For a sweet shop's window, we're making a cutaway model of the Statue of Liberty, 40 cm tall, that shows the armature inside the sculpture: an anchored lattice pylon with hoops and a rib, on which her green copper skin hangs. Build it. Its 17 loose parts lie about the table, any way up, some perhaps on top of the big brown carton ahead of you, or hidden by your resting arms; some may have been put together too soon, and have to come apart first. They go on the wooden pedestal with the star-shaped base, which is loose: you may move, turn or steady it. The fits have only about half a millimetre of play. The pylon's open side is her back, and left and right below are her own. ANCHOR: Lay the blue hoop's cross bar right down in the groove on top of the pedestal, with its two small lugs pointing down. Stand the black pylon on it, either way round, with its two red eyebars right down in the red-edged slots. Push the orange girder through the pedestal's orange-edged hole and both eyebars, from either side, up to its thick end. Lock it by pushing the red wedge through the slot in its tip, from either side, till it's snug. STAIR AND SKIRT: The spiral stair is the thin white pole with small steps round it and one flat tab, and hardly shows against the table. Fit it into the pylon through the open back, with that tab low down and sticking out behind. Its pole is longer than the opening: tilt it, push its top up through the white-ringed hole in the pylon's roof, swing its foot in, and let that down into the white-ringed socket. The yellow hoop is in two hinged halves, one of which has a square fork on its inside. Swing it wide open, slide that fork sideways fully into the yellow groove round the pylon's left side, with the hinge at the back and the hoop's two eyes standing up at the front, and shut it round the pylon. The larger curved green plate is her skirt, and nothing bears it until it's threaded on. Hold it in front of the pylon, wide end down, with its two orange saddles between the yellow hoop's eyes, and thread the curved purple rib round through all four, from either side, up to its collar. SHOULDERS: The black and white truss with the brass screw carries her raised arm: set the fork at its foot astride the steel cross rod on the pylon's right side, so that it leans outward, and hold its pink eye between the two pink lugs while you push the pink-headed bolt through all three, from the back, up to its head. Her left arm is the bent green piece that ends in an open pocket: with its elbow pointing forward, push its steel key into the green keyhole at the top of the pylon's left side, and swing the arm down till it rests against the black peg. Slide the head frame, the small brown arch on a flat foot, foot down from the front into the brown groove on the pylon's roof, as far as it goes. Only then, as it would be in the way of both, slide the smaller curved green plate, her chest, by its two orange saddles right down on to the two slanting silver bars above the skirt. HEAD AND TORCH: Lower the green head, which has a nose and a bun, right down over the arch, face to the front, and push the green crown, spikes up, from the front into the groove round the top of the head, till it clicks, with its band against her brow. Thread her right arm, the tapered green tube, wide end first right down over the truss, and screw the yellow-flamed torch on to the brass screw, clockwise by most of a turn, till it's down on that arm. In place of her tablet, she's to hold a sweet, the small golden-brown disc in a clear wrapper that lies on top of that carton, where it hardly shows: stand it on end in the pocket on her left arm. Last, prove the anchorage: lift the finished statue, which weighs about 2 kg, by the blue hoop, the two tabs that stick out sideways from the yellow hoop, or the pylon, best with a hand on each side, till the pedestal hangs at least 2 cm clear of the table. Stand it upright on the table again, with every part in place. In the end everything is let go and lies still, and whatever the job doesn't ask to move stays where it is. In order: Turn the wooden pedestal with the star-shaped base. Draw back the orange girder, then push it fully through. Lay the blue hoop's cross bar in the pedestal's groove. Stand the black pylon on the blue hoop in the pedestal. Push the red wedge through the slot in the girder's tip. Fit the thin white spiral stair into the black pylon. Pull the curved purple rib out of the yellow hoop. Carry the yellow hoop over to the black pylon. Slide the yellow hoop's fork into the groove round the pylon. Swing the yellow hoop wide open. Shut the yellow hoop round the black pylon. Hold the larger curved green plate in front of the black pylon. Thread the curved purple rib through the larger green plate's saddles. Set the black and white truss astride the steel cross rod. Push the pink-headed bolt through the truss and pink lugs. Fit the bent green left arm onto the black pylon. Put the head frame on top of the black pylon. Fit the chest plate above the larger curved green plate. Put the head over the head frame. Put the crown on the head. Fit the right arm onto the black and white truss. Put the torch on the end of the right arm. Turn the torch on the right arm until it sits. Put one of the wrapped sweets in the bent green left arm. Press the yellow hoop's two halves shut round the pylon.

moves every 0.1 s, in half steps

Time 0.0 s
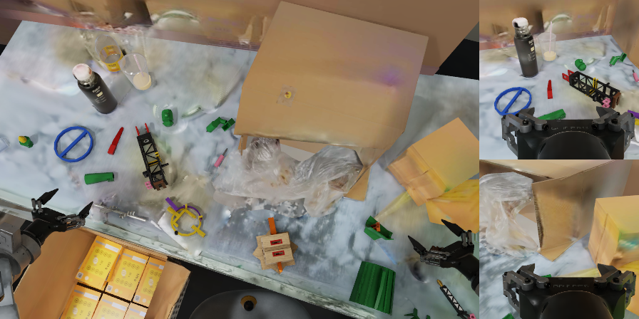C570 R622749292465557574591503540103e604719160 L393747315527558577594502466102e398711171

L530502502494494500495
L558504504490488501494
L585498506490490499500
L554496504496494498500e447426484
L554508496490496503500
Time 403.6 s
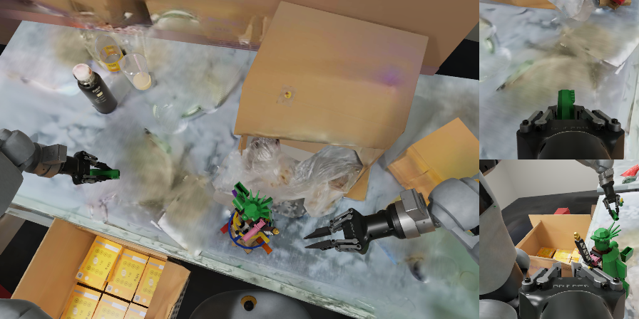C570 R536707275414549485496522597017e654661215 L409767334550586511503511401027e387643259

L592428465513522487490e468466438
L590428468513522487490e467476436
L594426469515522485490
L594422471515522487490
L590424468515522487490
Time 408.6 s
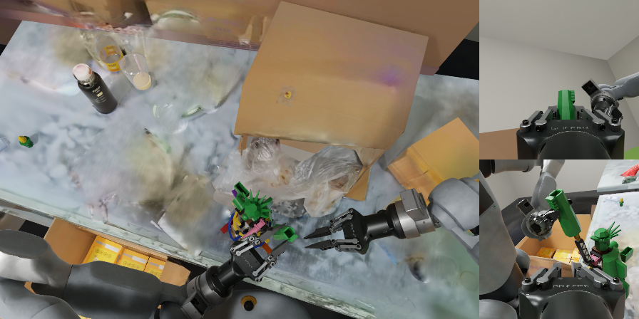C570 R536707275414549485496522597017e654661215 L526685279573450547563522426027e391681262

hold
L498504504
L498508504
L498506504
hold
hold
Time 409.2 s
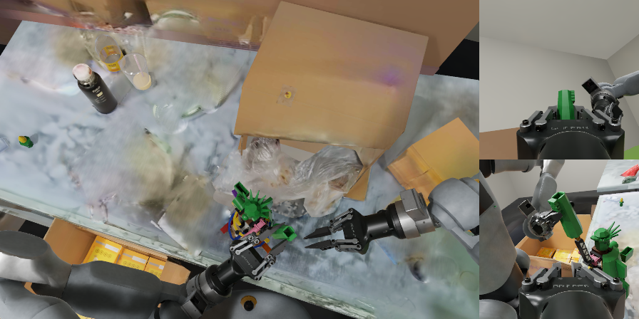C570 R536707275414549485496522597017e654661215 L526686280573450547563523426027e391681262

hold
L500502500
L500504500
L500504500
L500504500
L500504500e493510486
L500504500e493512484
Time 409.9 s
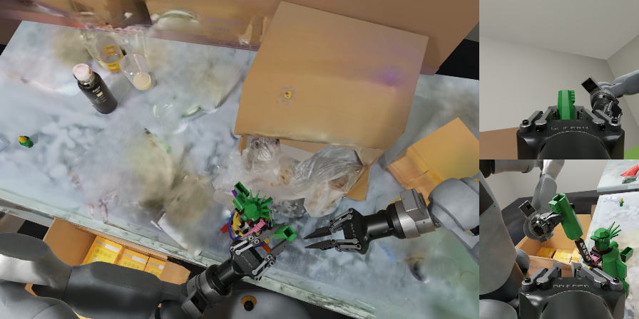C570 R536707275414549485496522597017e654661215 L526687280573450547563523426027e391683261

L498504502
L500504500
L500504500
L500504500
L498508502
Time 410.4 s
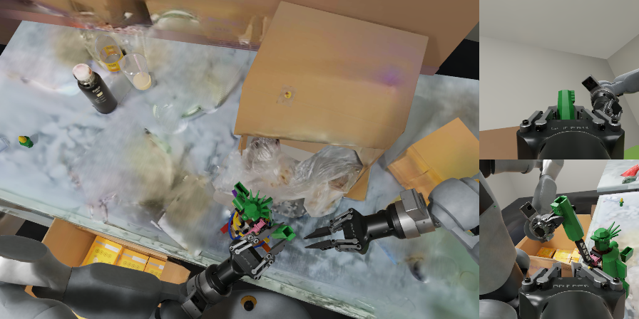C570 R536707275414549485496522597017e654661215 L526688280573450547564523426027e390684260

L498514502
L498516502e497512490
L498514502e497512488
L498510502
L500508500
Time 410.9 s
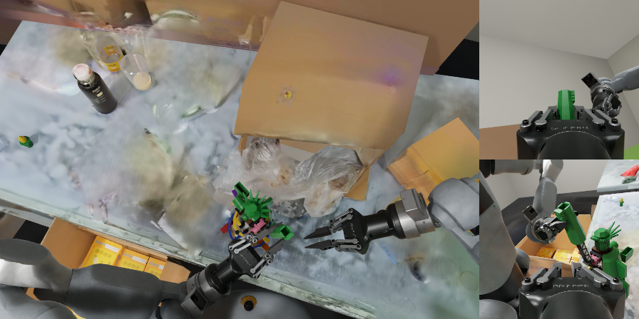C570 R536707275414549485496522597017e654661215 L525691281573450547564523426027e390686259

L500506500
L500504500
L500504500
hold
L500504500
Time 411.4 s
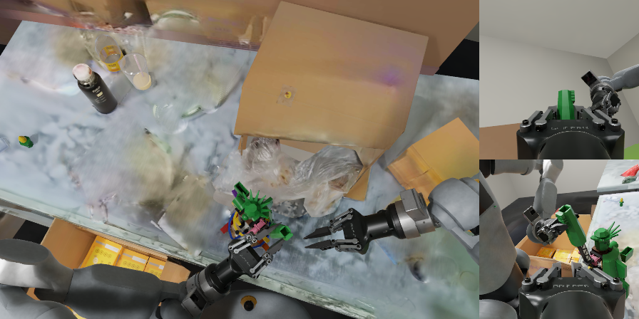C570 R536707275414549485496522597017e654661215 L525692281573450547564523426027e390686258

L500504500
L500504500
L500504500e497508490
L498508500e497510490
L498514502
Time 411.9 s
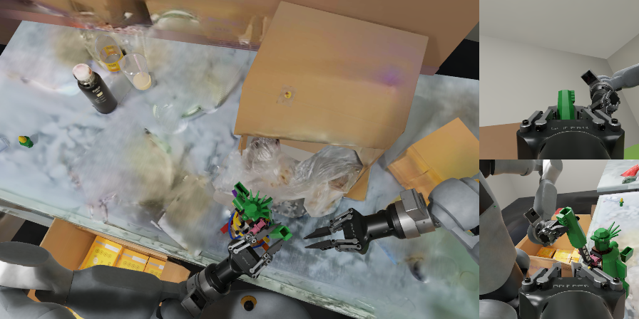C570 R536707275414549485496522597017e654661215 L525694281573450547564523426027e390687257

L498510502
L498510502
L498512502
L500512502
L500510500
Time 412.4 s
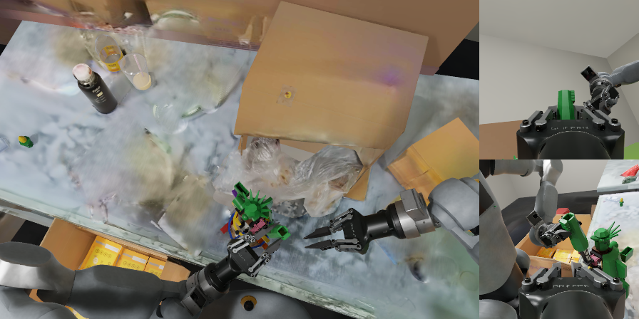C570 R536707275414549485496522597017e654661215 L524697282573450547564523426027e390688257

L498510500
L498510502
L500510502
L500512502
L500510500
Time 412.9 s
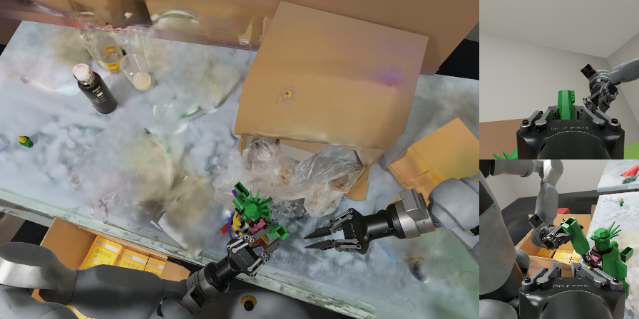C570 R536707275414549485496522597017e654661215 L524699282573450547564523426027e391690257

L498510502e497510490
L498512502e497510490
L498512502
L498512500
L498512500
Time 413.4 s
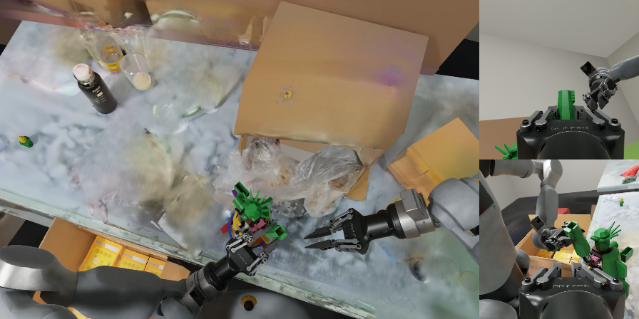C570 R536707275414549485496522597017e654661215 L523702282573450547564523426027e391691256

L500510502
L500510502
L498512502
L498510502
L500510502
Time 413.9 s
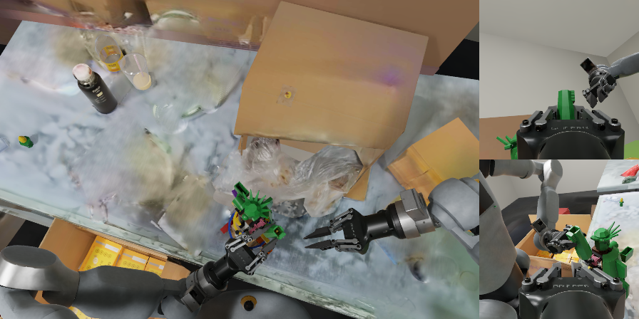C570 R536707275414549485496522597017e654661215 L523705283573450547564523426027e391692256

L500512500
L500510500
L498510502
L498512502e499510490
L500510502e499510490
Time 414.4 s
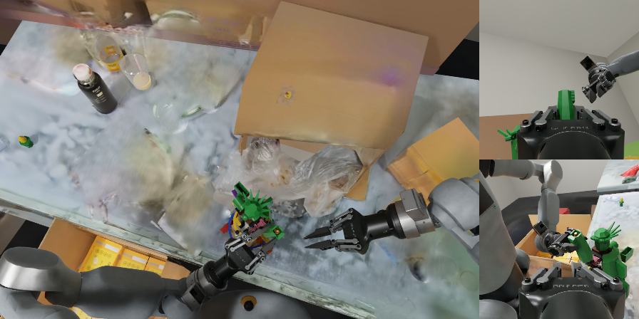C570 R536707275414549485496522597017e654661215 L523708283573450547564523426027e392694256

L498510502
L498512502
L498512502
L500512500
L498512500
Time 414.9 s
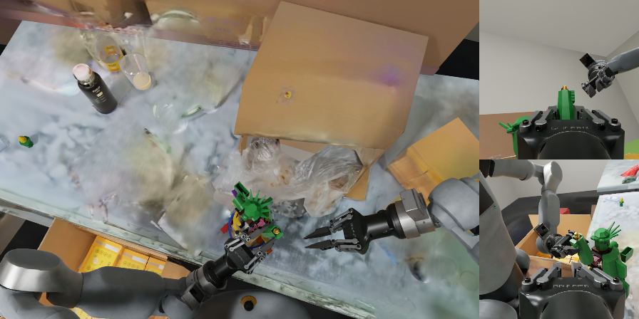C570 R536707275414549485496522597017e654661215 L522710284573450547564523426027e392695255

L500510502
L500506502
L500504500
hold
L500506500
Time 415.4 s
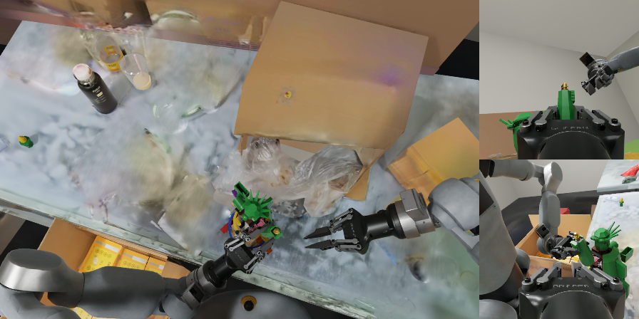C570 R536707275414549485496522597017e654661215 L522711284573450547563523426027e392696255

L500504500
L500504502
L500504502
L500504500e497504492
L500504500e497504492
L500504500
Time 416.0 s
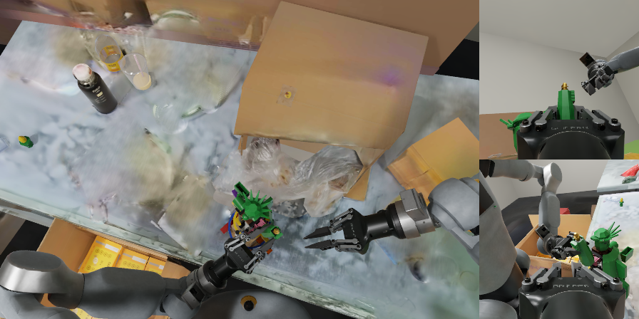C570 R536707275414549485496522597017e654661215 L522711284573450547564523426027e392696254

L500504500
L500504500
L500504500
L500500500
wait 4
L500500500500500500514
L500500500500500500509
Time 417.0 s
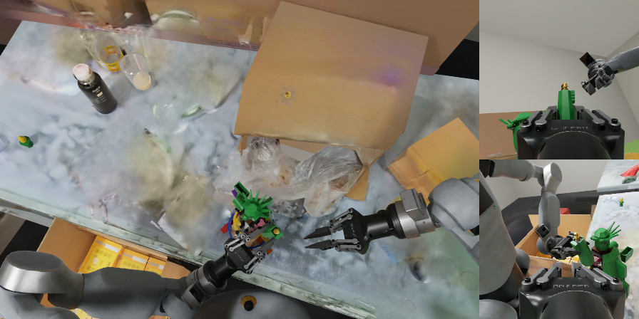C570 R536707275414549485496522597017e654661215 L522712284573450547564522426031e392696254

L500500500500500500507
hold
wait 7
L477514486
L456530473
L444544470
